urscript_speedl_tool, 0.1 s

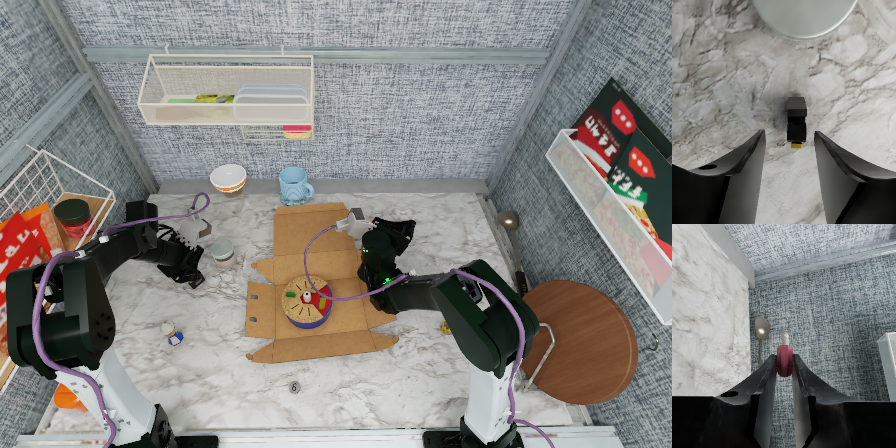R 191 629 539, 41 3 91, 24 -97 -8, 13. L -378 750 472, 31 86 40, 78 1 -62, 40. Camera 806, 1 76 65, 100 -1 0

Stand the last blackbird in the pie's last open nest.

speedl(in_tool([0.000, 0.000, 0.000, 0.00, 0.00, 0.00]), a=5) # right
rq_move(255) # right
speedl(in_tool([-0.010, 0.000, 0.020, 0.00, 0.00, 0.00]), a=5) # left
rq_move(135) # left
